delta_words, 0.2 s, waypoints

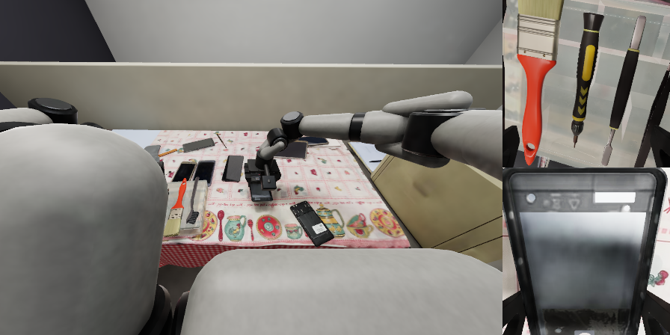R 31 462 384, -11 99 -10, -99 -12 -11, 75. L -303 384 296, 24 96 -12, -95 21 -25, 89. Base. Camera 508, 0 70 71, 100 0 0

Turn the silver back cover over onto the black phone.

R right 6 up 13 near 9 tipnear 4 cw 4 tipleft 4 close 41 L right 23 up 5 near 4 tipnear 4 ccw 3 tipright 5 open 1 B500500500
